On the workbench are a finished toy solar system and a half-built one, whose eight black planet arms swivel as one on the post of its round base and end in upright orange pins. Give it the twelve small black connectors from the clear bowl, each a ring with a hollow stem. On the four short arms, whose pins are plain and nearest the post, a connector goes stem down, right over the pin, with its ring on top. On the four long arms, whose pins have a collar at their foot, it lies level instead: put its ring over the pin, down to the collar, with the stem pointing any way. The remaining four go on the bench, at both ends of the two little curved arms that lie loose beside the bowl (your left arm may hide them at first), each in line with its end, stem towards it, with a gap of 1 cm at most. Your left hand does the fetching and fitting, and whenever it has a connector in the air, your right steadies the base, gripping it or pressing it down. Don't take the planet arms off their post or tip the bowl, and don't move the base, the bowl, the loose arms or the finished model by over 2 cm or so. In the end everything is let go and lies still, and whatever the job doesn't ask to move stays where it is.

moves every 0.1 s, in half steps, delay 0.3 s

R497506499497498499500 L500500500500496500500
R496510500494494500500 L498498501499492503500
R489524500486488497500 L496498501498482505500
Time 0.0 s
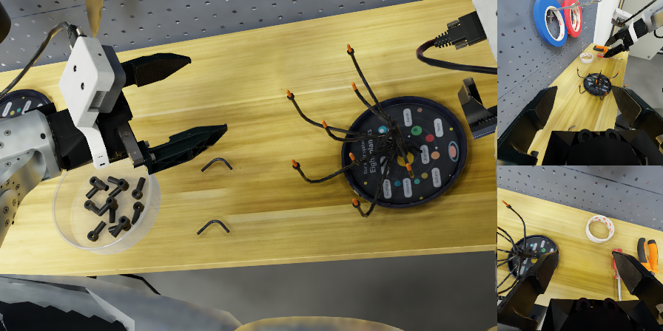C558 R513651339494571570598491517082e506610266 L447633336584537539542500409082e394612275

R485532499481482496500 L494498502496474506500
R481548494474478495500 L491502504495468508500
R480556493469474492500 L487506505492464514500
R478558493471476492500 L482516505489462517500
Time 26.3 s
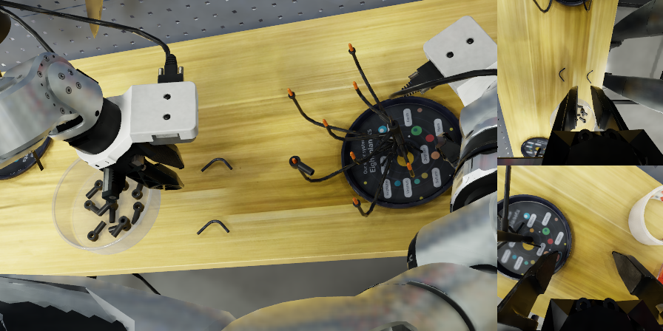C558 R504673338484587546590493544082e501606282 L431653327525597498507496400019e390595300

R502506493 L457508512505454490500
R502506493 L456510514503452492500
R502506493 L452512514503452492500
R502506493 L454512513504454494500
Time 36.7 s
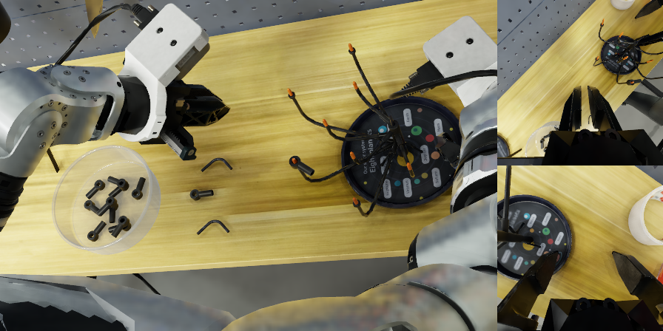C558 R504673338484587546590493544082e501606282 L445647340543583536563502422016e399607295

R503506490 L475526484493538505505
R501506491 L462534480493542505508
R502506493 L459538477493542503500
R502506493 L453540477494540502500
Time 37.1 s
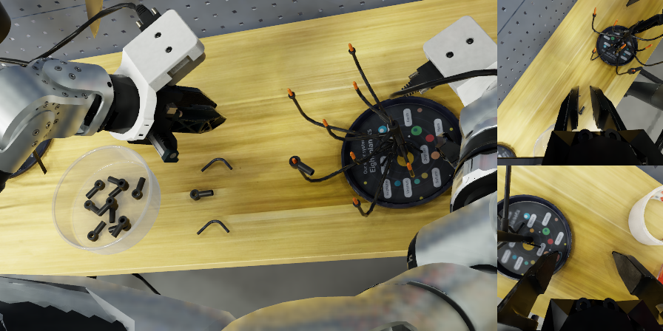C558 R504673338484587546590493544082e501606282 L442649339546585525548500412020e394603296

R503506492 L455538477496534501500
R502506493 L456534480496526501500
R502506493 L472522487498516501500
R503506490 L474518493499510503500
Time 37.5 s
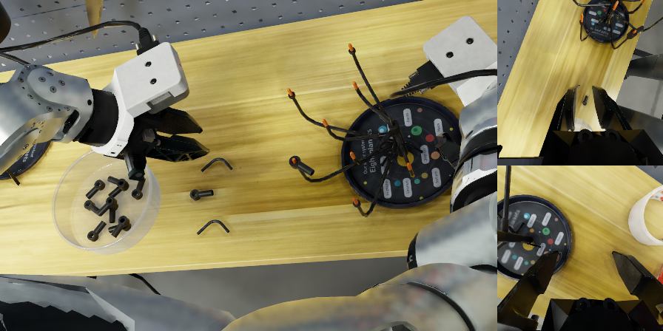C558 R504673338484587546590493544082e501606282 L435656335550586511525497403023e390600296

R502506493 L474518493499508503500
R502506493 L471520492499508503500
R503506492 L474516493
R503506490 L476514494501504502500
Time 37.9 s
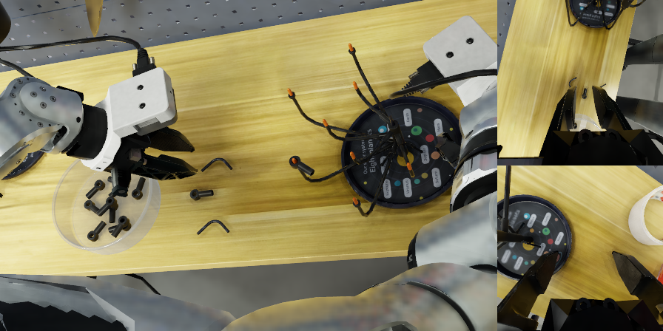C558 R504673338484587546590493544082e501606282 L432659333551586505515497401023e389600295

R503506490 L481510496
R502506493 L482512498
R502506493 L482514498501500502500
R502506493 L484514497
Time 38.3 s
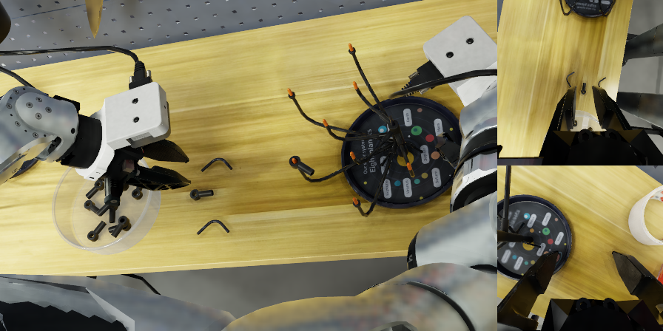C558 R504673338484587546590493544082e501606282 L429662332551586504511498401023e389600295

R503506492 L490510497503498501500
R503506490 L491508499
R501506491 L494506500
R502506493 L493502503
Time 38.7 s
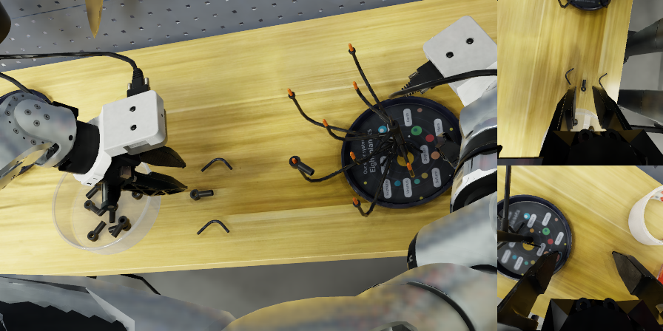C558 R504673338484587546590493544082e501606282 L428663331550586504510499401023e389600294

R502506493 L492502501
R502506493 L492502501
R503506492 L492502501
R503506490 L494502500
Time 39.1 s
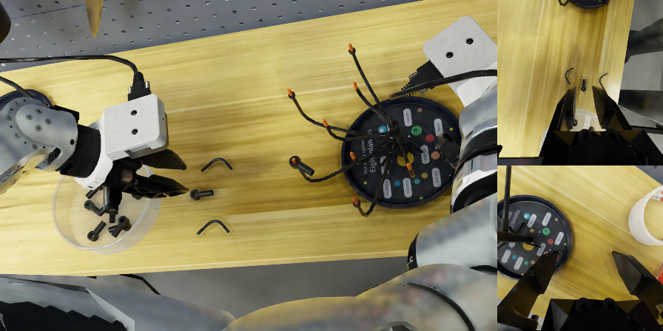C558 R504673338484587546590493544082e501606282 L428664331550586505510499401023e389601294

R502506493 L496500501
R502506493
R503506490
R503506492
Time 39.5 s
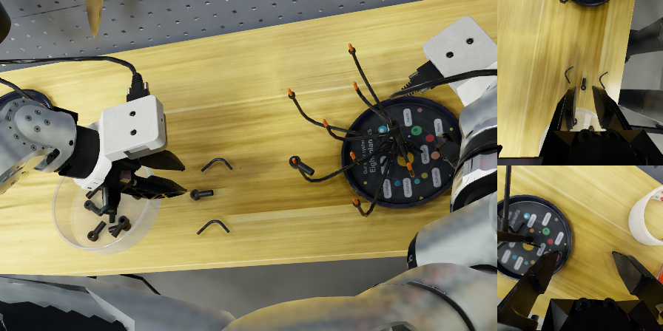C558 R504673338484587546590493544082e501606282 L427664331550587505511499401023e389601294

R502506493
R503506492
R503506492
R503506490
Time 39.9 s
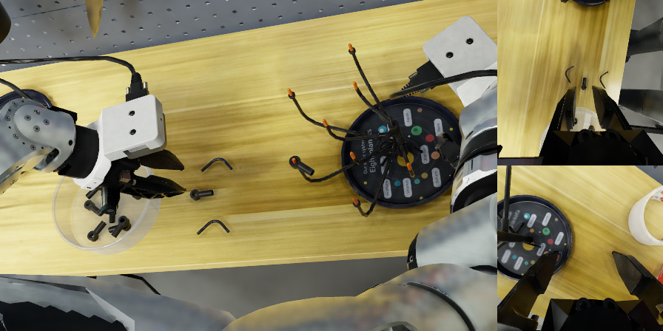C558 R504673338484587546590493544082e501606282 L427664331550587505511499401023e389601294

R503506492 L500504500500504504500
R502506493 L499508498499508509500
R502506493 L499522496500516517500
R503506490 L499532492498522522500
R503506490 L495540493499520520500
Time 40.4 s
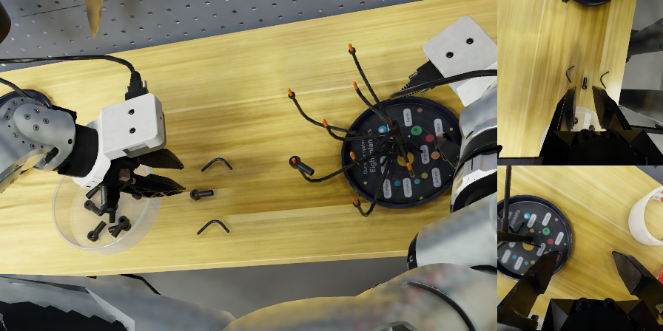C558 R504673338484587546590493544082e501606282 L427664332548587505511500401023e390601295

R502506493 L491544493497514516500
R502506493 L493538494499510509500
R502506493 L499528496500506504500
R503506492 L499518496
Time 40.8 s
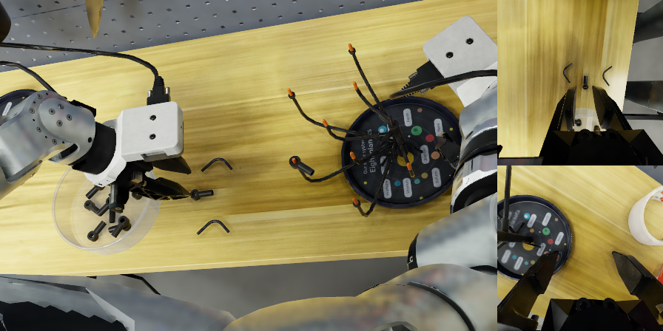C558 R504673338484587546590493544082e501606282 L427670331540592500501499400023e394602297

R503506492 L502512499
R503506492 L504506499
R503506490 L506504498
R503506490 L504502499
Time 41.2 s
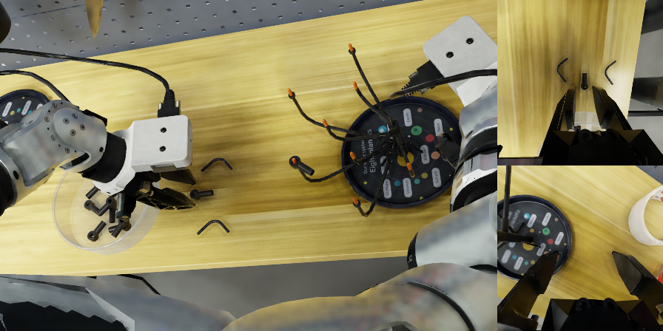C558 R504673338484587546590493544082e501606282 L426673331538592499500499400023e396603298

R502506493
R502506493 L503502497501504502483
R503506492 L505502496501504502483
R503506490 L504500499500504500492
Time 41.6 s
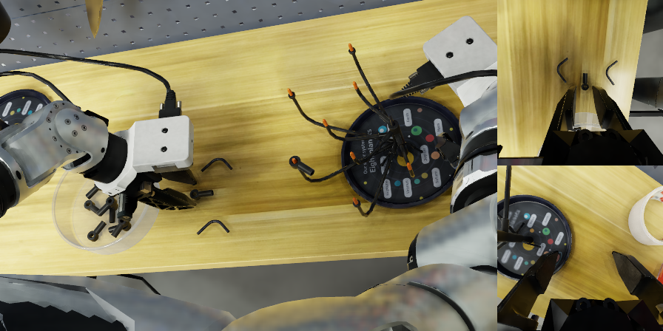C558 R504673338484587546590493544082e501606282 L426674331538593499500499400023e397603298

R503506490
R502506493
R502506493
R503506492 L502498499
